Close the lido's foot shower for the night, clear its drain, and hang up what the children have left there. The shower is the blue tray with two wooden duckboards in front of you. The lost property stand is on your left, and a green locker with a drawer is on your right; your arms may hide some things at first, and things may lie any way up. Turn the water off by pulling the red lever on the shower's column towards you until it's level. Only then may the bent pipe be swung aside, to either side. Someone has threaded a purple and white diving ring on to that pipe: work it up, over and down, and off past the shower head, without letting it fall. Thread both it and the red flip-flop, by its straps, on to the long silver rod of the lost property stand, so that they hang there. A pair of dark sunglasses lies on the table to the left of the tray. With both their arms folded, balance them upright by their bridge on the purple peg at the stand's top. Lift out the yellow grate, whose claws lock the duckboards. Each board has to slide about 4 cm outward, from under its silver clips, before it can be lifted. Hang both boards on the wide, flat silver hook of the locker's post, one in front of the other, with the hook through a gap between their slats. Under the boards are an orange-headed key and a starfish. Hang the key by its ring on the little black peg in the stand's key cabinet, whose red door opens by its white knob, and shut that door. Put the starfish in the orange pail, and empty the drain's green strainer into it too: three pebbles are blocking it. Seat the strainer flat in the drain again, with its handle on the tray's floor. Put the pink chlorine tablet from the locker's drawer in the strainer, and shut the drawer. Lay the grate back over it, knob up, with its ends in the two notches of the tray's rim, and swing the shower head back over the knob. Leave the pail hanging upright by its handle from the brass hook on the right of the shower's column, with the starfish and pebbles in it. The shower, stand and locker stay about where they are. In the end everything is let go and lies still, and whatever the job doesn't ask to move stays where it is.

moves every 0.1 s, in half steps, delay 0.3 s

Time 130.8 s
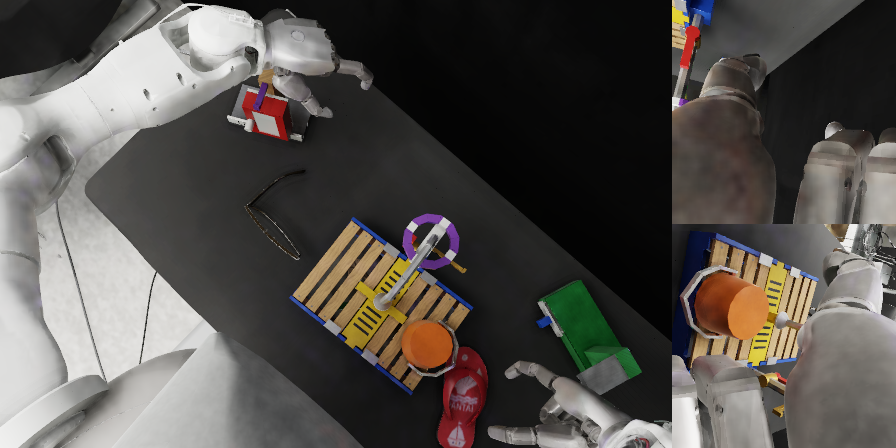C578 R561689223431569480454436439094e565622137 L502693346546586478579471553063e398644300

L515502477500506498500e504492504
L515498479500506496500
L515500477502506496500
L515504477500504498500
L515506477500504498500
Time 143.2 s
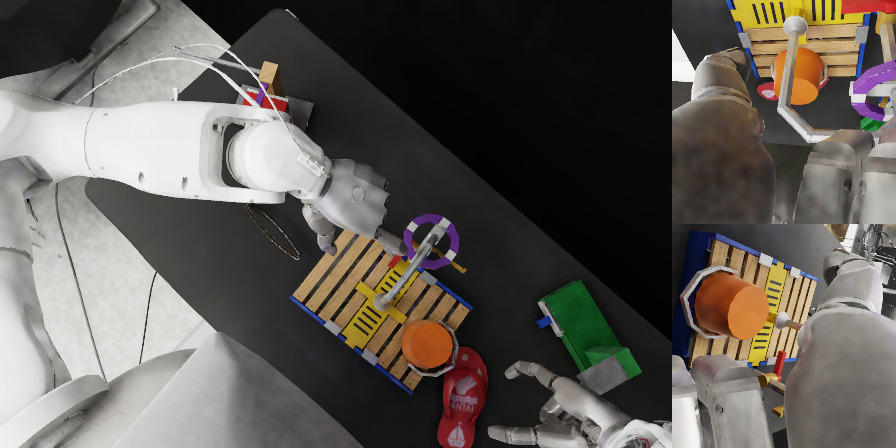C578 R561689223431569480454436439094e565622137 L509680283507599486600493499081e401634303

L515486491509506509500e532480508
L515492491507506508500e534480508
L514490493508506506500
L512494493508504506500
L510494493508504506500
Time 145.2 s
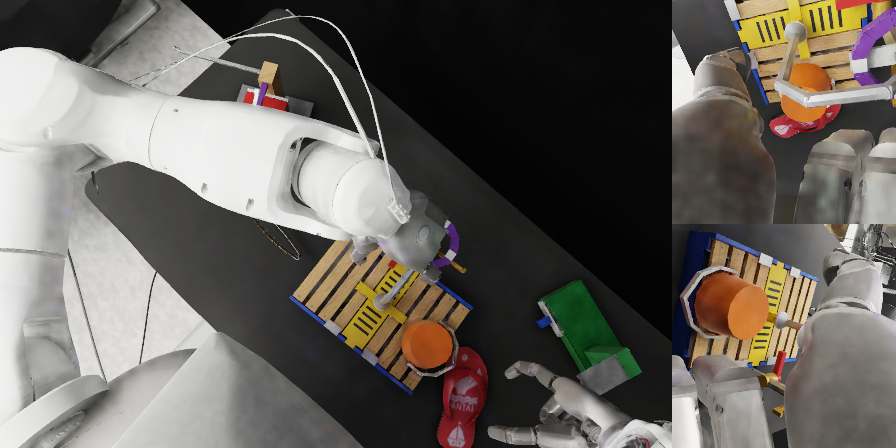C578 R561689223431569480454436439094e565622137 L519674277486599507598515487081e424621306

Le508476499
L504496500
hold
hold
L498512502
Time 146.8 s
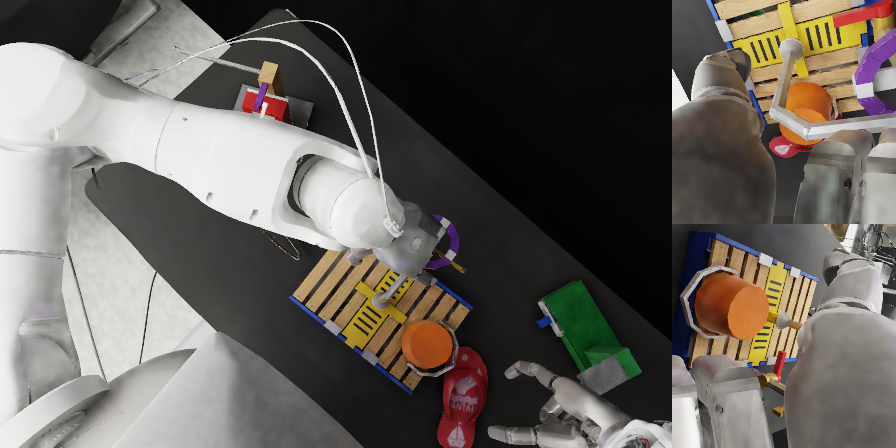C578 R561689223431569480454436439094e565622137 L516683278488599513597514482081e423619306

L481502523504508492500
L485502517502506494500
L489502517502506494500e482486499
L489502523504508494500e480484497
L488500527506508492500
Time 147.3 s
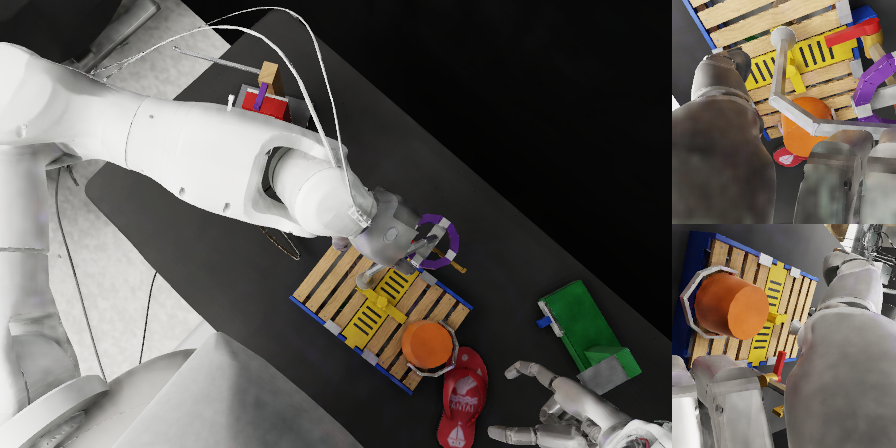C578 R561689223431569480454436439094e565622137 L512683283496599516597508476081e415619306

L491502519504504494500
L493502520502504494500
L492504526501506490500
L492504530501504490500e480486495
L495504522502502494500e490480495
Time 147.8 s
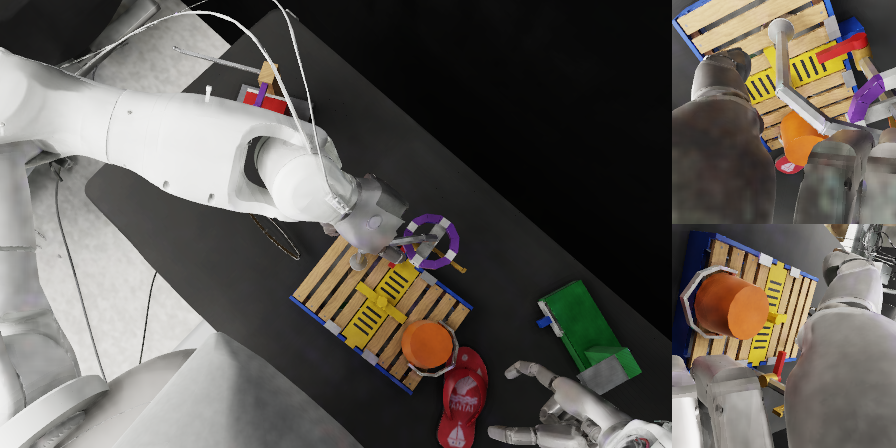C578 R561689223431569480454436439094e565622137 L509684288503598520595503470081e409617305

L501502522501500490500
L500506526499500486500
L498508530497500486500
L499506522497500490500
L503508520497498488500e494490498
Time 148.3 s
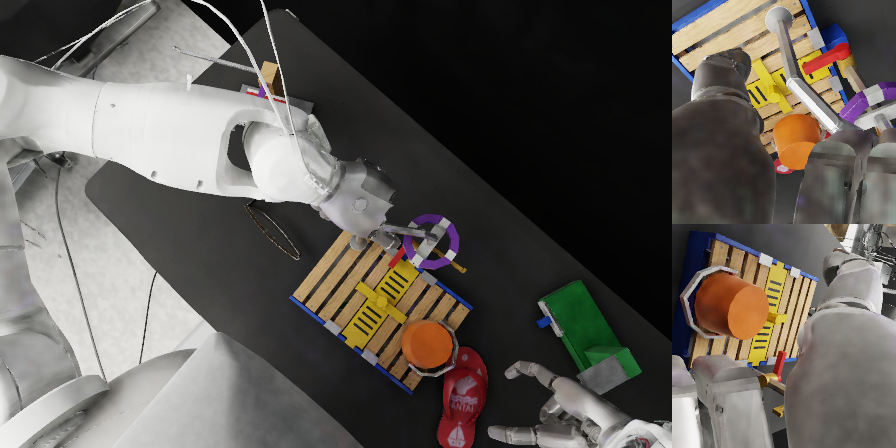C578 R561689223431569480454436439094e565622137 L509685295513597520594494468081e405616304

L508510525495498484500e496492498
L510506527495498482500
L505506518497498486500
L507508516497498488500
L515510519495496484500
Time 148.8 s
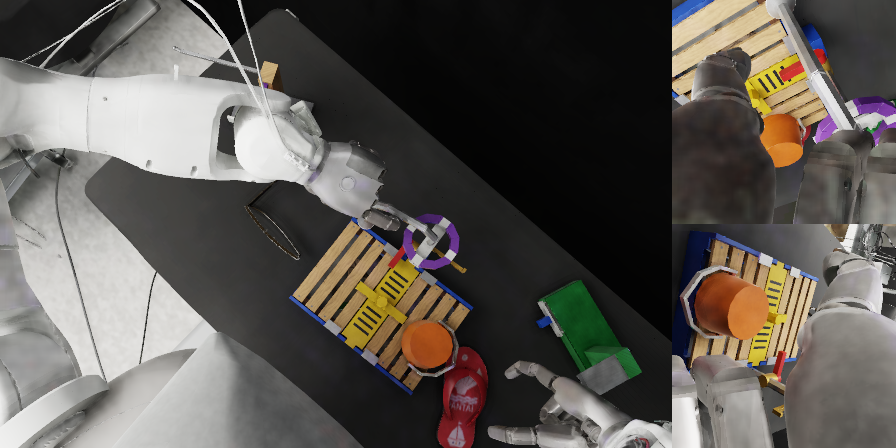C578 R561689223431569480454436439094e565622137 L510687301527595515593479469081e402617304

L517510519493496482500
L511508515495498488500e510498503
L513508513497498488500e514496503
L521504513497498484500
L521508513495498484500
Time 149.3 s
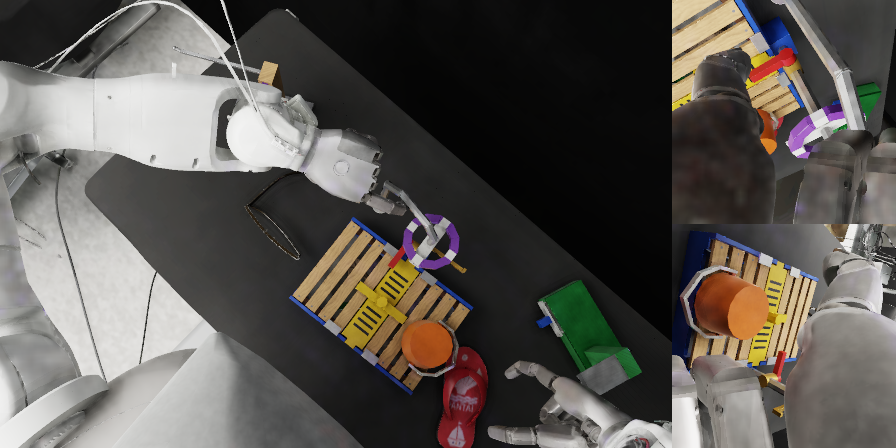C578 R561689223431569480454436439094e565622137 L512690306538592512590466473081e402620304

L517508511495498488500
L506494500498500494500
L499478492
L497472492
L496478494
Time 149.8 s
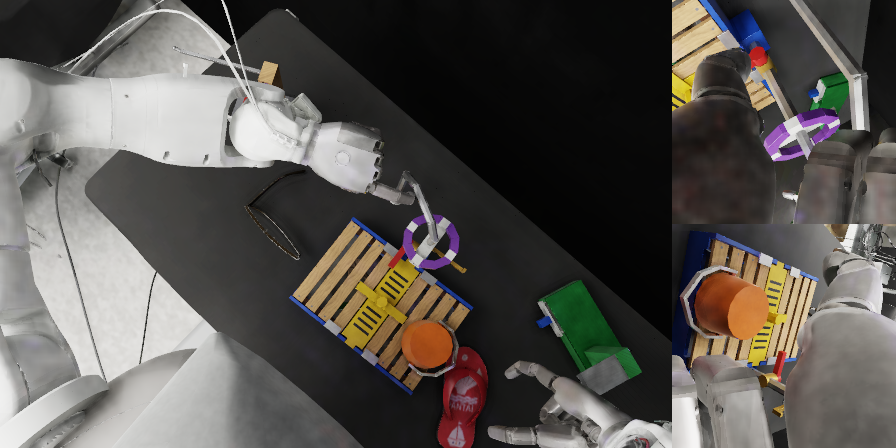C578 R561689223431569480454436439094e565622137 L517690308549587509586454476081e405621305

L494480496
L492476496
L492472496e488482495
L494478496e492484496
L498488500
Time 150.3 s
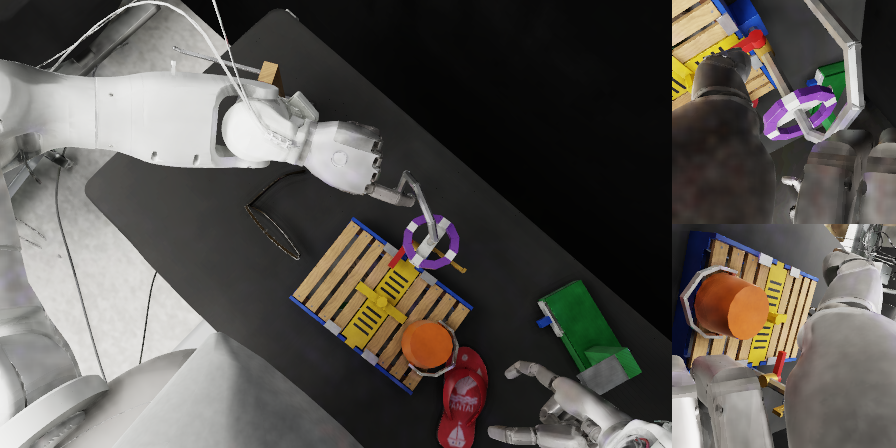C578 R561689223431569480454436439094e565622137 L515684306549587510585454475081e402620304

hold
hold
hold
L498502496484494497500
L497506492470488494500
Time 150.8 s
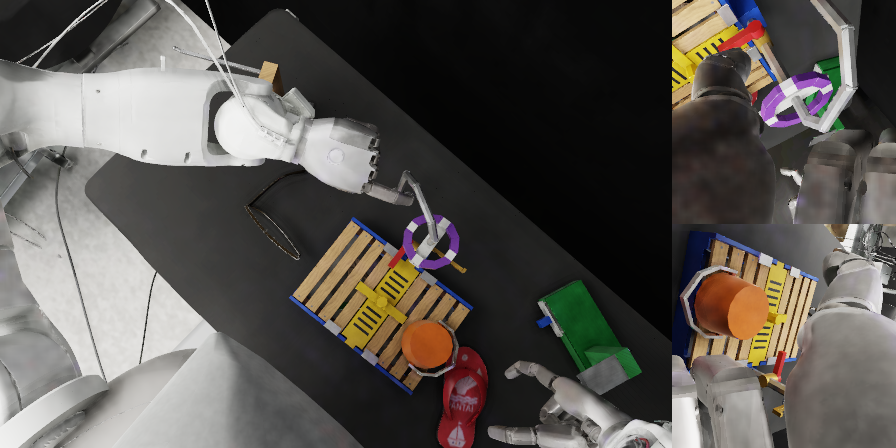C578 R561689223431569480454436439094e565622137 L514681306549586510585454475081e400618303

L495510492466486492500
L495508492466486492500
L495508492466488492500
L495508492466488492500
L495508492466488492500
L495508492468486492500
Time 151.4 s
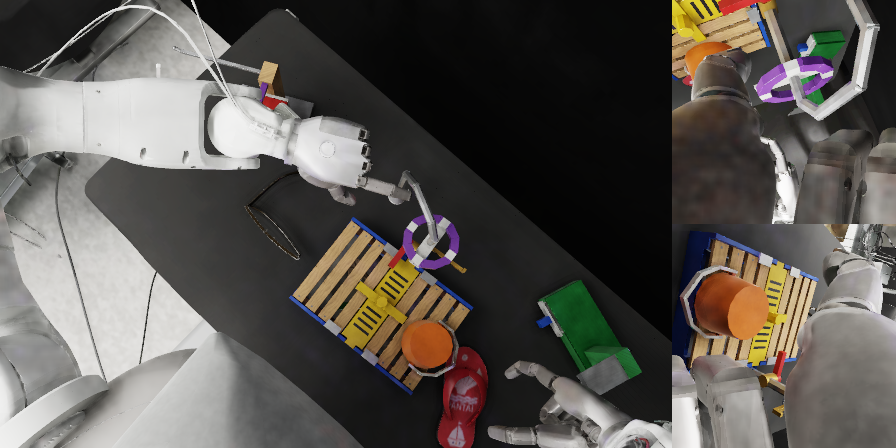C578 R561689223431569480454436439094e565622137 L513683303556582489583444502081e398621303

L495508492468486494500
L497508492466486494500
L497508490466486494492
L497508490466486494492
L497506490468486494491
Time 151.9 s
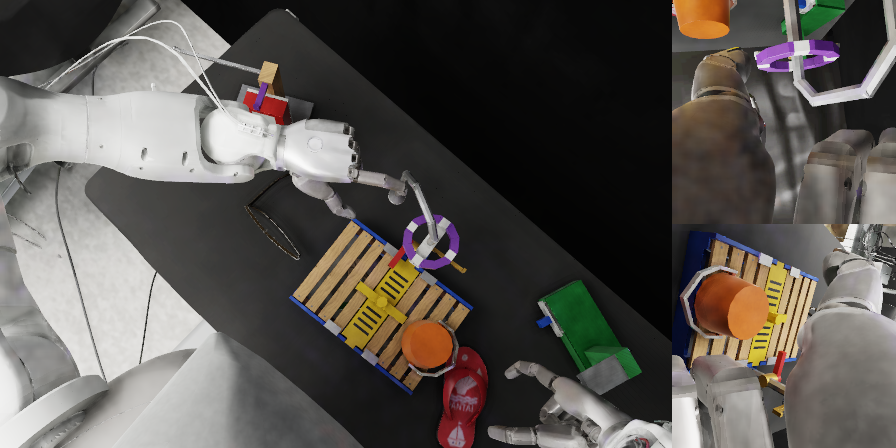C578 R561689223431569480454436439094e565622137 L512684301564572472577444531081e397625303

L497506488468486494494
L499506490466486496489
L499508490466486496491
L499506488468484496488
L501506488468484498491
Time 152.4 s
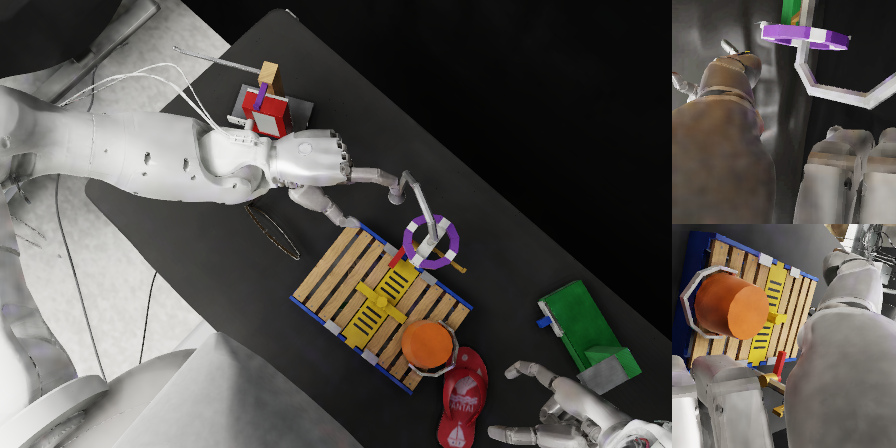C578 R561689223431569480454436439094e565622137 L512686299572558461568454557063e396629302

L501506490466484498490
L501508490466486498493
L501508490468486500492
L503508488468484500495
L503508490466484500495e494524494
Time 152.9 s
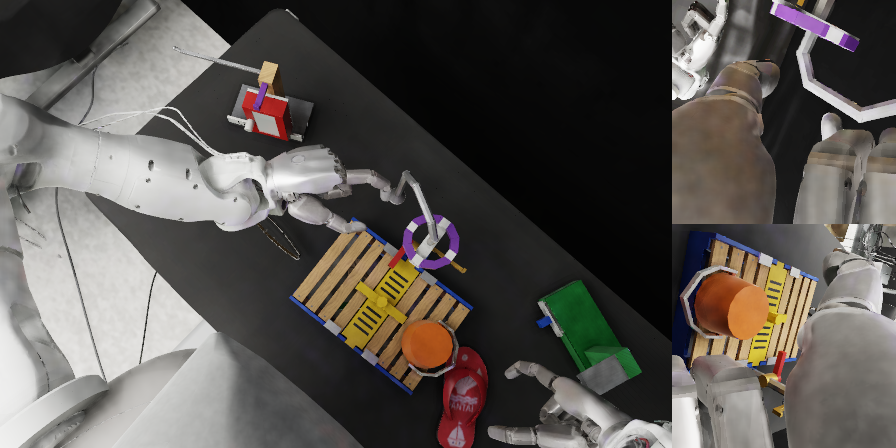C578 R561689223431569480454436439094e565622137 L512688296580542456557475578042e395633302

L503508490466486500500e492524494
L501510492466486500500
L503508490468486500500
L505508490468486502500
L504508492466486502500
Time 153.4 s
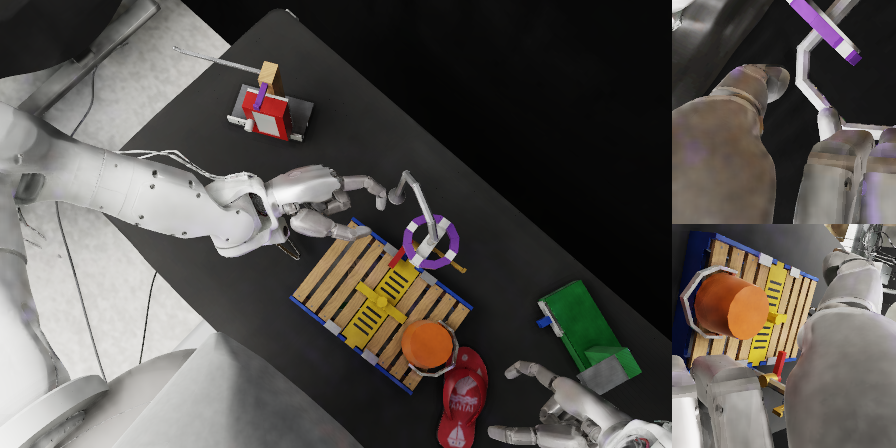C578 R561689223431569480454436439094e565622137 L512689294586527457544502590032e395638301

L504508492466486502500
L505508490466486502500
L504508492466486502500
L504510492466486504500
L504508492466488504500
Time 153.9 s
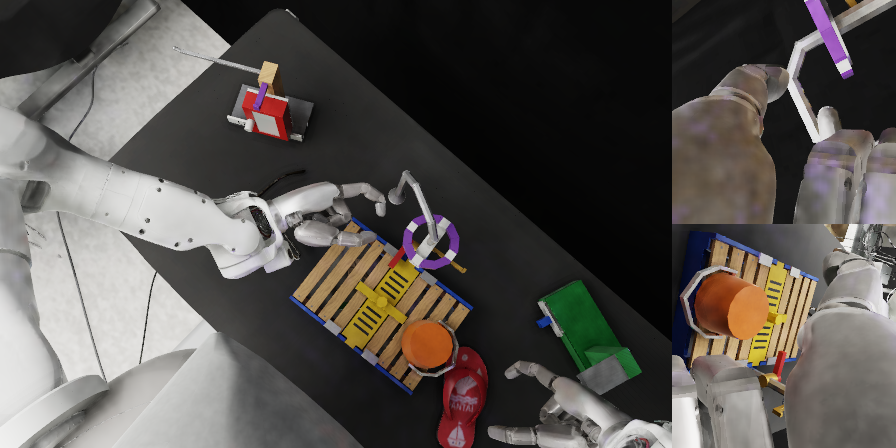C578 R561689223431569480454436439094e565622137 L514691292591515462531532589032e395641300

L504508492466488504500
L504508494466488504500e497518492
L504506494466490504500e495518492
L503510492466490504500
L504508494466490504500
